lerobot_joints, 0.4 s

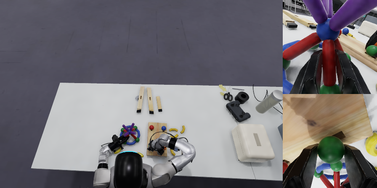R joints -62 -69 72 -30 -72 -59 27, 210 -112 45, 18 20 -96, -76 65 -1, 33. L joints 5 10 0 5 -20 6 -57, 279 44 52, 57 -82 0, -78 -53 33, 17. Camera -103 -45 1184, 54 -1 -84, -1 -100 0
{"right_j1.pos": -62.5, "right_j2.pos": -69.3, "right_j3.pos": 72.0, "right_j4.pos": -30.4, "right_j5.pos": -72.0, "right_j6.pos": -58.5, "right_j7.pos": 26.6, "right_grip.pos": 39, "left_j1.pos": 4.9, "left_j2.pos": 9.8, "left_j3.pos": 0.0, "left_j4.pos": 5.0, "left_j5.pos": -19.9, "left_j6.pos": 5.5, "left_j7.pos": -57.4, "left_grip.pos": 20}

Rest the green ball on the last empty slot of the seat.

{"right_j1.pos": -62.4, "right_j2.pos": -69.4, "right_j3.pos": 72.0, "right_j4.pos": -30.6, "right_j5.pos": -72.0, "right_j6.pos": -58.5, "right_j7.pos": 26.6, "right_grip.pos": 58, "left_j1.pos": 4.9, "left_j2.pos": 9.8, "left_j3.pos": 0.0, "left_j4.pos": 5.0, "left_j5.pos": -19.9, "left_j6.pos": 5.5, "left_j7.pos": -57.4, "left_grip.pos": 0}
